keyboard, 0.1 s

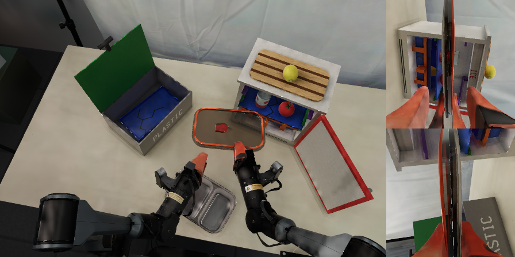R 137 776 303, -18 18 97, -1 98 -18, 14. L 26 764 257, 50 17 85, 2 -98 18, 35. Camera 970, 0 90 43, 100 0 0

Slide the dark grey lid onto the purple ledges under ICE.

R> r2 w2 i1 x14
